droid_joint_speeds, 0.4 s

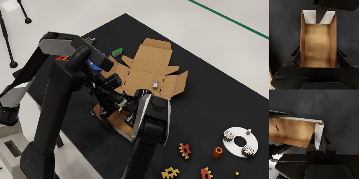R joints 37 103 -68 23 -13 22, 303 -111 20, 11 16 -98, 21 -97 -13, 22. L joints -47 109 -59 -14 -9 41, 289 -22 17, 9 -66 -74, -99 -15 2, 92. Camera -106 -516 964, 45 47 -76, 72 -69 0

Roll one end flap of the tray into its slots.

[0.00, 0.00, -0.01, 0.02, -0.06, 0.02, 1.00, 0.00, 0.00, 0.00, 0.01, 0.00, 0.00, 0.05]
